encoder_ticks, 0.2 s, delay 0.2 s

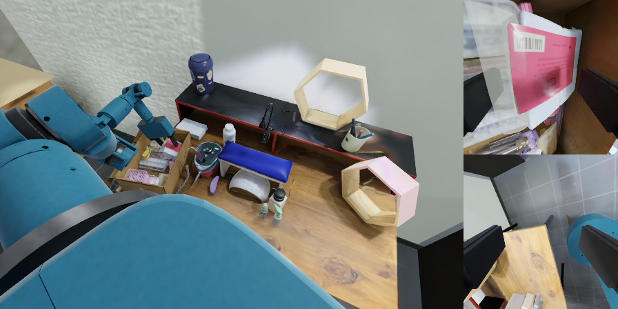R joints 124 -107 91 114 -22 -131 -102, 384 -414 254, 27 1 -96, -96 -3 -27, 72. L joints -99 -51 73 -60 -55 84 2, 383 759 83, 19 -32 -93, 47 -80 37, 71. Torso joints 432. Base. Head 43 50. Camera 48 42 886, 48 43 -77, 68 -73 1
3460,825,3087,3348,1795,556,884,72,916,1463,2883,1369,1424,3008,2076,71,432,0,0,2048,2536,2620

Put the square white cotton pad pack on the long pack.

3460,825,3087,3348,1795,556,884,72,910,1462,2883,1388,1414,3006,2091,72,432,0,0,2048,2535,2620
